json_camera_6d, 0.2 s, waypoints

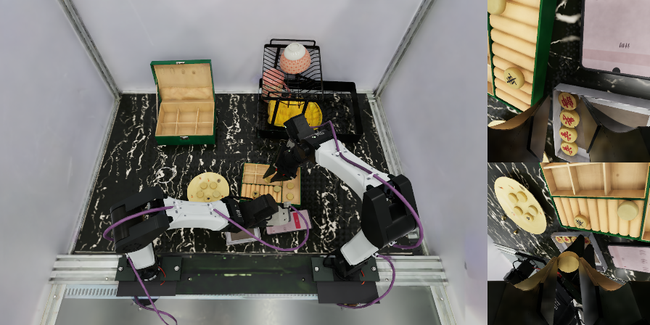R 85 45 925, -48 30 83, 80 53 28, 25. L 32 169 972, 38 3 93, 12 99 -8, 35. Camera 950, -1 -51 -86
{"right": {"position": [0.085, 0.045, 0.925], "rotation": [0.351, -0.797, 0.492, 0.804, 0.526, 0.277], "gripper": 0.025}, "left": {"position": [0.032, 0.169, 0.972], "rotation": [0.918, -0.146, -0.370, 0.124, 0.989, -0.081], "gripper": 0.035}}

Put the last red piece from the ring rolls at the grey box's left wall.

{"right": {"position": [0.062, 0.025, 0.862], "rotation": [0.163, -0.743, 0.649, 0.518, 0.624, 0.585], "gripper": 0.014}, "left": {"position": [0.029, 0.153, 0.939], "rotation": [0.923, -0.145, -0.358, 0.126, 0.989, -0.077], "gripper": 0.035}}
